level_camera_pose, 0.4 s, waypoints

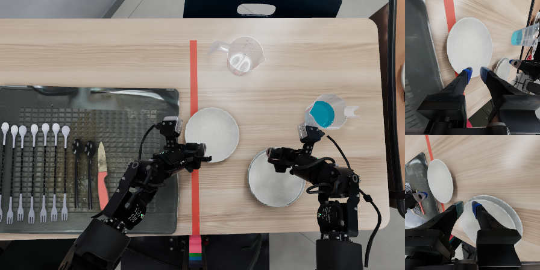R 210 794 17, -47 83 32, 86 51 -5, 17. L 25 793 28, 59 75 31, 80 -60 -5, 18. Camera 857, 4 100 7, 100 -4 0
R553699254453583532586551495017 L506698257559575531580440495018

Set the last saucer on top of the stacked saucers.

R538703266452581535586551500016 L490703267553577535582443501019
